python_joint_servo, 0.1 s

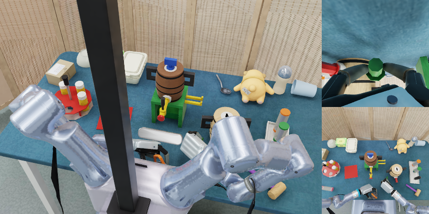R joints 29 -98 -3 -84 -96 62 -86, 325 -130 39, 71 -21 -67, 31 95 4, 19, tips 3 77 130, 5 121 137, -7 87 84, -25 86 81, -44 91 80. L joints -36 -97 -3 -88 100 38 -20, 190 -7 47, -57 -61 -55, 75 -66 -5, 55, tips -1 57 138, 0 133 146, 11 83 87, 29 84 82, 48 90 80. Camera -438 -171 1050, 67 17 -72, 24 -97 0
right.servo_j([0.504, -1.712, -0.059, -1.462, -1.680, 1.087, -1.509])
right.gripper.move(0.019)
right.move_thumb(0.003, 0.077, 0.130)
right.move_index(0.005, 0.121, 0.137)
right.move_middle(-0.007, 0.087, 0.084)
right.move_ring(-0.025, 0.086, 0.081)
right.move_little(-0.044, 0.091, 0.080)
left.servo_j([-0.626, -1.696, -0.057, -1.531, 1.746, 0.670, -0.352])
left.gripper.move(0.055)
left.move_thumb(-0.001, 0.057, 0.138)
left.move_index(0.000, 0.133, 0.146)
left.move_middle(0.011, 0.083, 0.087)
left.move_ring(0.029, 0.084, 0.082)
left.move_little(0.048, 0.090, 0.080)

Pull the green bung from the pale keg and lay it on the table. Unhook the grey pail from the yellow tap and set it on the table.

right.servo_j([0.490, -1.750, -0.068, -1.405, -1.696, 1.100, -1.542])
right.gripper.move(0.009)
left.gripper.move(0.039)
